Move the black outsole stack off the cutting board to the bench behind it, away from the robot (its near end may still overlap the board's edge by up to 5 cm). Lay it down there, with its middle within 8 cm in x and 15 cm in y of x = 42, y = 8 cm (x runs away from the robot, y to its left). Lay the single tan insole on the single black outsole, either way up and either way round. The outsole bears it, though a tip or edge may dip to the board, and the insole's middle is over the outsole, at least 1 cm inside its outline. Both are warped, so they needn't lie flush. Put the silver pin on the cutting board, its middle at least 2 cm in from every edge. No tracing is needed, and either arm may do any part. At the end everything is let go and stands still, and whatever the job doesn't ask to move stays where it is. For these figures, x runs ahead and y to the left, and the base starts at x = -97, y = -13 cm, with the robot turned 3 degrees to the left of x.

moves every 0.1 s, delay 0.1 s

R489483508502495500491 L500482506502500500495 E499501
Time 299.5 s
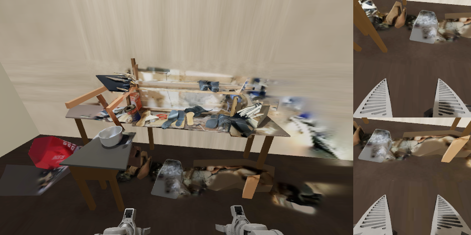C526 R567714351501586550600499499119e554609233 L447716349501587550600499500119e438608231 E500527

R479466517505491500491 L500463512505501500496
R476458520506489500487 L500455514507501500493
R477459518506489500492 L501456512506501500495
R476459519506489501487 L501456512506501500492
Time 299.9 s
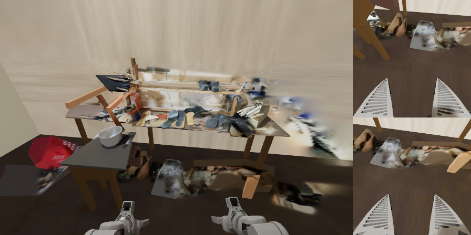C526 R558701358494583556599500511104e557609232 L446702354501583556600499500112e437608228 E500527

R476459519506488501492 L501455513506501500495
R476457521506488501488 L501455513506501500494
R476456522506489501492 L501455513506501499500
R475456522506489501487 L501455513506501499493
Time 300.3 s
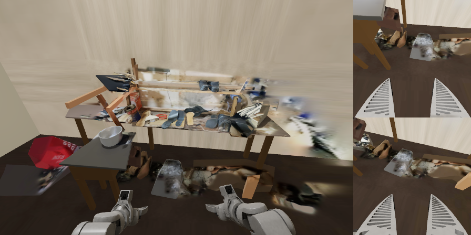C526 R547682367482577561596500528085e564609234 L447681360502577564600499498102e437607227 E500527

R474456522506489502491 L500455513506501500495
R475456523506488502487 L500455514506501500493
R475456523506488502492 L500454515506501500495
R475455523506489502487 L500453516507501499493
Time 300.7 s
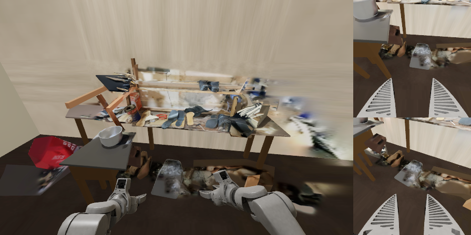C526 R536665375469571563590500544067e570610241 L446663365503572570600500497092e435607228 E500527

R474455522506489503492 L501452516507501499495
R474455522506489503487 L500453515506501500493
R475455523506488503492 L501452516506501500495
R485472515504493502500 L500470510504501500500
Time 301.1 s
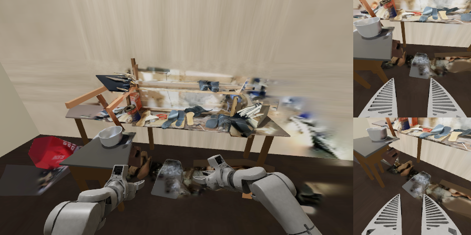C526 R525648382456565562582501558049e575609250 L446645371504565576600499496083e434608231 E500527

R498490507 L500489504
hold
hold
hold
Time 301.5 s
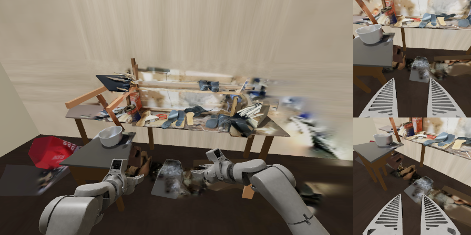C526 R524645384455564562581500559049e576608254 L446642372504564577600499495083e434608233 E500527

B505501498
B510502497
B515502496
B518503496
B520504495
B521505495
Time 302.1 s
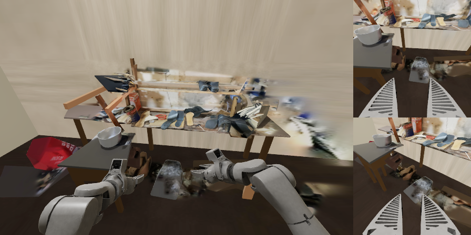C527 R524647385455564562581500559049e576610255 L446644373504564577600499495083e434610234 E500527

B521505495
B521505496
B521505495
B521505495
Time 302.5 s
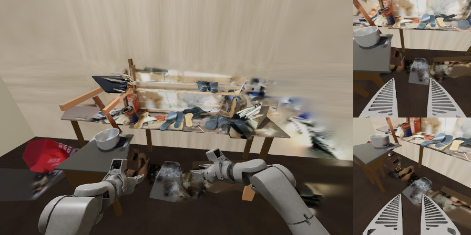C528 R521648383455564562581500559049e573611252 L443645371504564577600499495083e431611231 E500527

B521505495
B521505495
B521505495
B521505496
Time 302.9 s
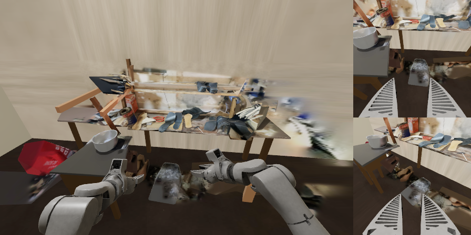C527 R523646384454564562581500559049e576609254 L445643372504564577600499495083e433609232 E500527

B521505495
B521505495
B521505495
B521505495
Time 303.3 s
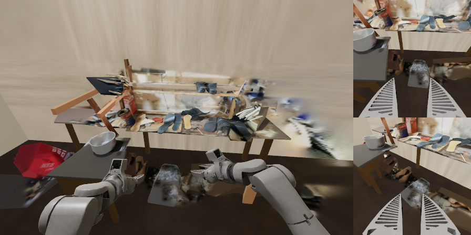C527 R521645380454564562581500559049e574608250 L443642368504564577600499496083e432608228 E500527

B521505495
B521505495
B521505495
B521505495
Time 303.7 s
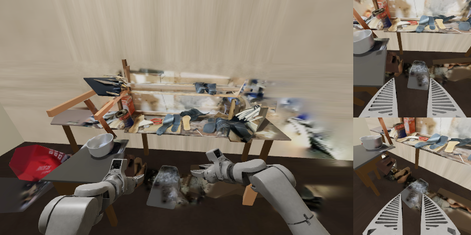C528 R525646384455564563581500558049e577609254 L447643373505564577600499495083e434609233 E500527

B521505495
B521505496
B521505496
B521505495
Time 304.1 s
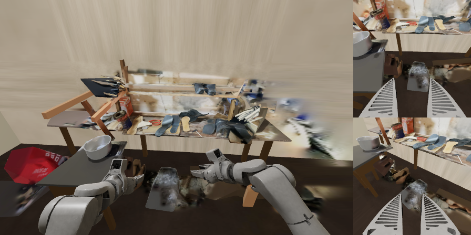C528 R524648384454564562581500559049e576611253 L446645372504564577600499495083e434611232 E500527

B521505495
B521505495
B520505495
B520505495
